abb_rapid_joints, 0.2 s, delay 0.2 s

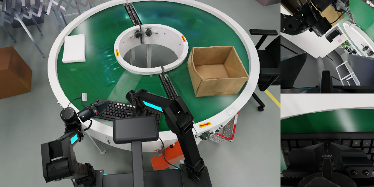R joints 39 121 86 -56 -2 53, 301 -11 32, -5 3 -100, 26 97 1, 14. L joints 13 83 25 58 68 -52, 326 162 221, 57 -82 0, 51 36 -78, 83. Camera -143 -8 961, 57 -1 -82, -6 -100 -3
T_ROB_R: MoveAbsJ [39.0,120.7,86.4,-56.2,-1.8,52.7], vmax, fine, tool0;
T_ROB_R: g_MoveTo 14.1;
T_ROB_L: MoveAbsJ [13.4,82.6,24.6,58.0,68.3,-51.9], vmax, fine, tool0;
T_ROB_L: g_MoveTo 83.0;

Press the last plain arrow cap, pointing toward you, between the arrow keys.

T_ROB_R: MoveAbsJ [39.0,120.8,85.7,-55.4,-1.8,52.9], vmax, fine, tool0;
T_ROB_R: g_MoveTo 9.9;
T_ROB_L: g_MoveTo 83.5;
